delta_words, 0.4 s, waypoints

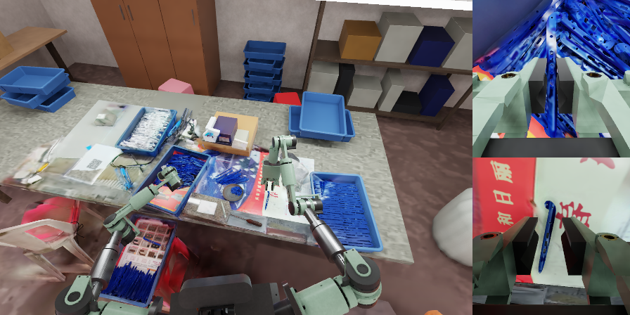R 156 1121 744, -1 99 -10, 100 1 -9, 21. L -441 1130 841, -30 81 51, 87 1 49, 9. Camera 1181, -2 76 66, 100 3 0

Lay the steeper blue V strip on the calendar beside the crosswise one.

R left 22 up 11 near 9 tipaway 2 cw 10 tipleft 3 open 1 L right 66 up 57 near 29 cw 18 tipleft 4 close 9
